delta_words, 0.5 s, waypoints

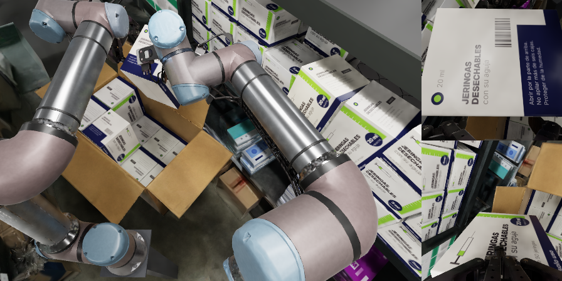R -116 565 631, -9 82 57, -39 49 -77, 1. L -260 576 706, 44 89 13, -42 33 -85, 88. Camera 990, 0 85 52, 100 0 0

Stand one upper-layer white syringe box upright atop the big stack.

R right 35 up 4 near 9 tipaway 7 ccw 1 tipright 3 close 1 L right 45 up 6 near 10 tipaway 7 tipright 4
